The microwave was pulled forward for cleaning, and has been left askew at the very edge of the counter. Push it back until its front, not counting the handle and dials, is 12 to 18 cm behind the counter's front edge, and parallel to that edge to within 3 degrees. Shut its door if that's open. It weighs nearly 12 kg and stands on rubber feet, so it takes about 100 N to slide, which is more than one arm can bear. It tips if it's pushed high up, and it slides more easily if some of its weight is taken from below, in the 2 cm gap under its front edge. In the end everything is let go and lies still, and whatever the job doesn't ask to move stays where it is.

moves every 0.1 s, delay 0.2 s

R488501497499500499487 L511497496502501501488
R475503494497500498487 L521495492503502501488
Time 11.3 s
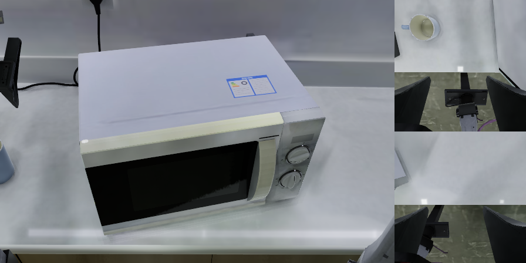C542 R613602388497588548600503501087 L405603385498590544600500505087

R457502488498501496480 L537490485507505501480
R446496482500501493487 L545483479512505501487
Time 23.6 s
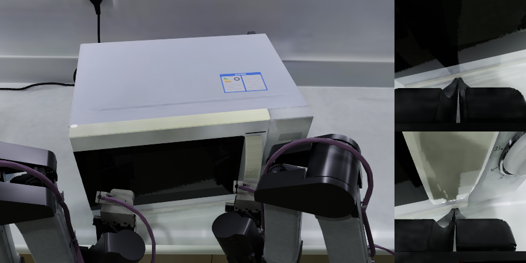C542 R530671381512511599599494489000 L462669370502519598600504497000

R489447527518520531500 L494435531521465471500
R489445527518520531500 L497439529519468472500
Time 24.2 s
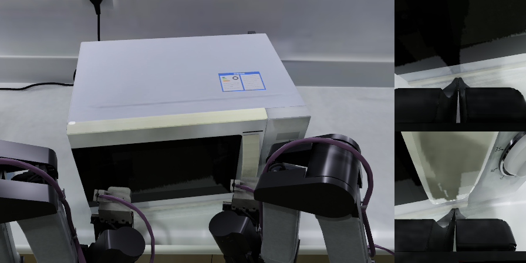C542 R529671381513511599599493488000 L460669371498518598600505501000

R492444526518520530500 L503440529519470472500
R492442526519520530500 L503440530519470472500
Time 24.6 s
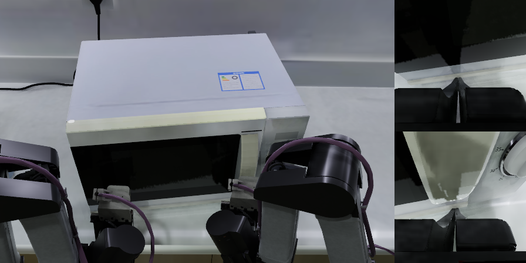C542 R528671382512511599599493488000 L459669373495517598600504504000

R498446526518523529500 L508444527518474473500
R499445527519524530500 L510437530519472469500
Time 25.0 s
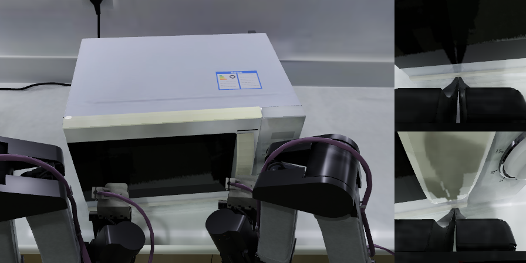C542 R527670382511511599599493490000 L457669374490515598599506509000

R499446527518523530500 L522426531522475461500
R499446528518524529500 L518437526518478469500
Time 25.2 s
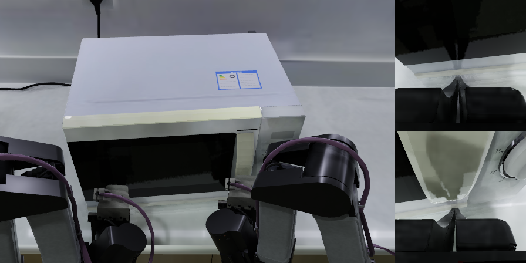C542 R527670382511511599599493490000 L455669373488515598599509511000

R500447528518524529500 L525427531521476461500
R500447528518524529500 L523438525518481467500
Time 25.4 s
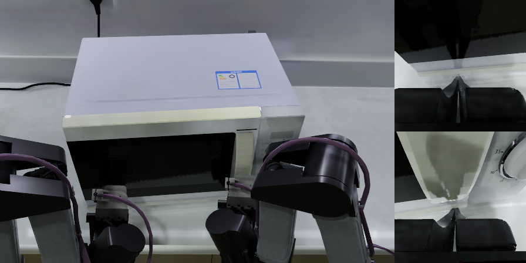C542 R526670382511511599599493490000 L454668374485514598599508514000

R501448527518524529500 L528429529521479461500
R501454526517522527500 L524444520516485470500
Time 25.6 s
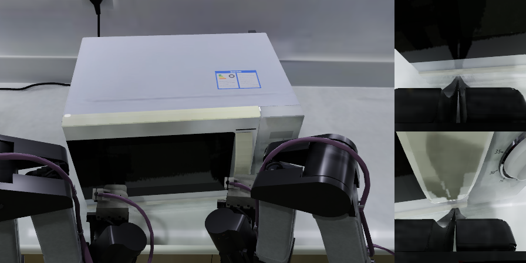C542 R526670382511511599599493490000 L454668374484513598599507515000

R501454526517522527500 L532432525519483462500
R501456523516521524500 L527446517514488471500
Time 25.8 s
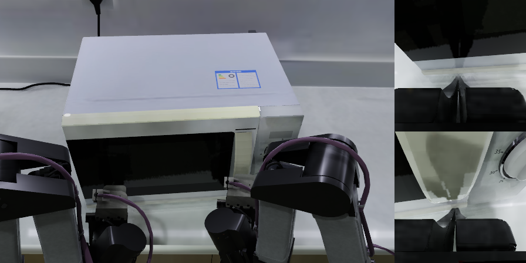C542 R526670383511511599599494490000 L453668374482512598598508517000

R501455522515521524500 L533437520517487465500
R501457520514520522500 L532446515514491469500
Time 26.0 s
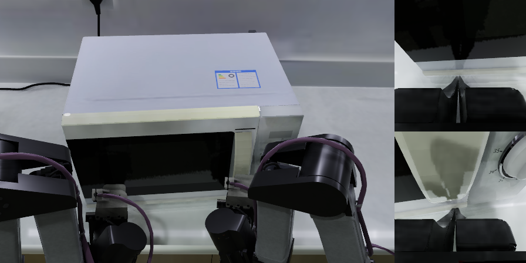C542 R526670383511510599599494490000 L452668374481511597598511518000

R501456519514519522500 L531445515514490467500
R501457517513517521500 L530450511512493471500
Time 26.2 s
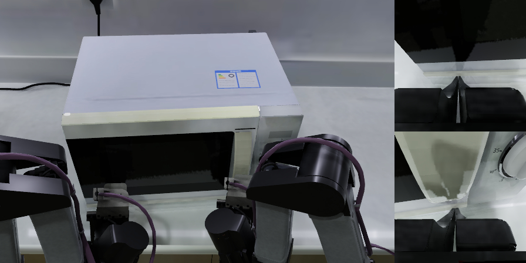C542 R526670383512510599599494489000 L452667374481511597598512518000

R501459514512517520500 L522462508509495477500
R501460512512516519500 L525462505509497476500
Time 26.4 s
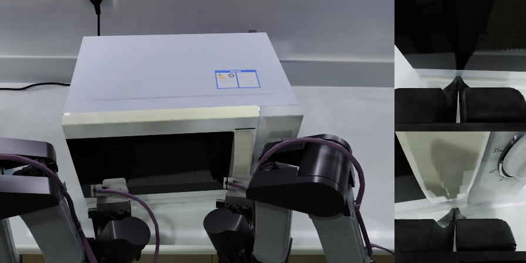C542 R526670383512510599599494488000 L454664374480509598598506519000

R501461511512515518500 L517476503506498483500
R501463510512514518500 L518475502506499483500
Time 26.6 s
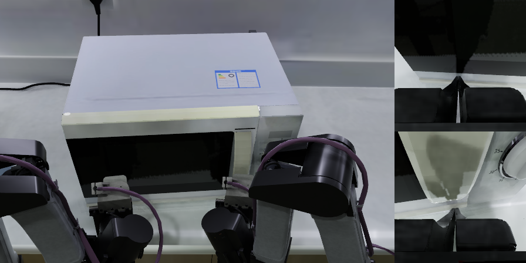C542 R526670383513510599599493488000 L456662375480508598598503520000

R501462511512514518500 L512486501503499490500
R501463511512514518500 L510488500502500492500
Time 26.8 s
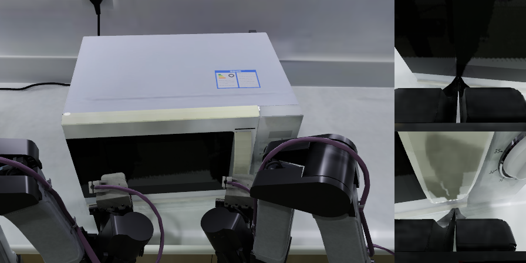C542 R526670383513510599599493488000 L457658375479506598598495521000

R501464511512514518500 L510487500502500491500
R501464512512514518500 L510487500502500491500
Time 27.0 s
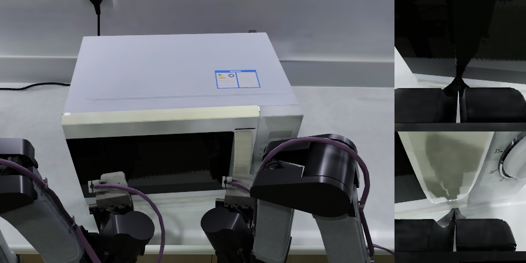C542 R526670383513510599599493488000 L457658375478507597597496522000

R500500500500500500500 L500500500500500500500
L500500500
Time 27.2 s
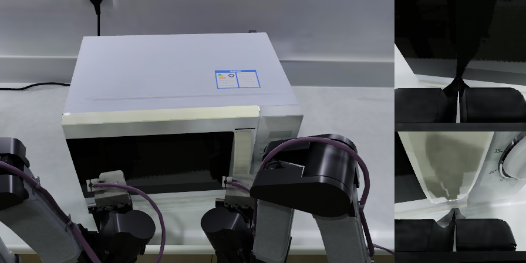C542 R526670383513510599599493488000 L457657375478507597597496522000

R500498500
R500498500 L499502499
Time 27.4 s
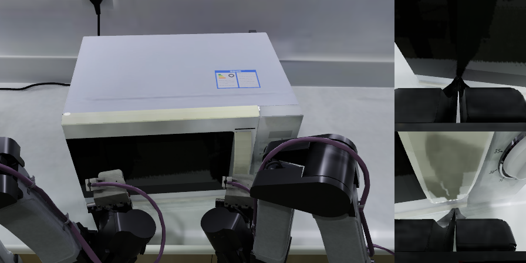C542 R526670383513510599599493488000 L457657375478507597597494522000

R500498500
R500498500
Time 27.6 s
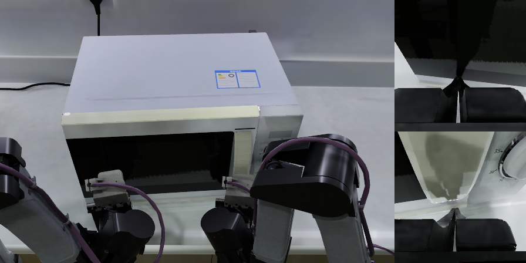C542 R526670383513510599599493488000 L457657375478507597597495522000

R500498500 L501501499
R500498500 L501501499
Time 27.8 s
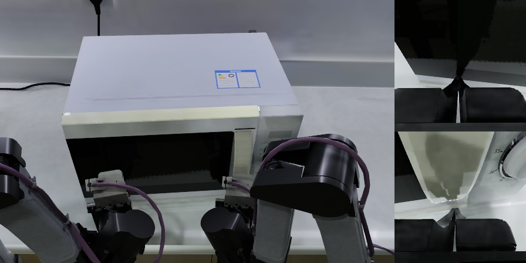C542 R526670383513510599599493488000 L457657375478507597597495522000

R500498500
R500498500
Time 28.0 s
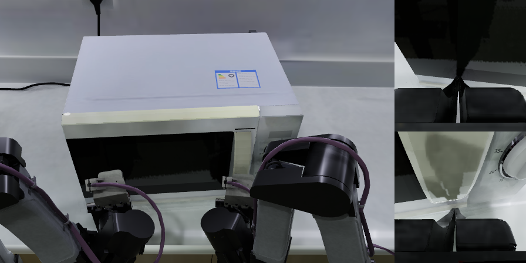C542 R526670383513510599599493488000 L457657375478507597597495522000

R500498500
R500498500
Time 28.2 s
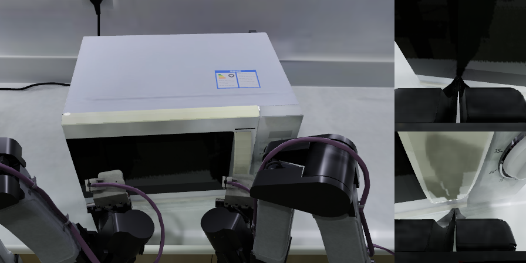C542 R526670383513510599599493487000 L457657375478507597597495522000

R500498500
R500498500
R500498500
R500498500
R500498500
R500498500
R500498500
R500498500
R500498500
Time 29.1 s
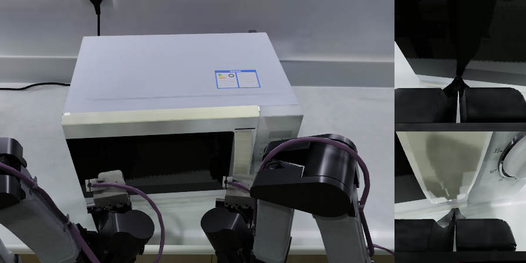C542 R526670383513510599599493487000 L456657375478507597597496522000

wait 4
R500499499 L504504498499503502500
R499499497 L507507496498505504500
R499500496501500499500 L506513494497506507500
R499501495 L506516493498506507500
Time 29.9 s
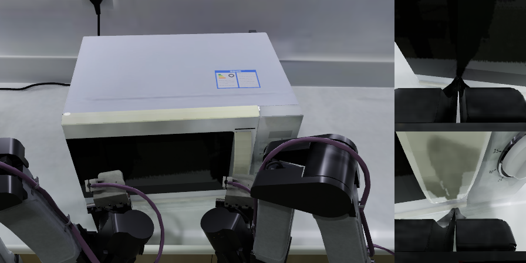C542 R526670383514510599599493487000 L457658374479507598598496521000

R498503495501500498500 L502519494498505506500
R498505495 L499521496498503507500
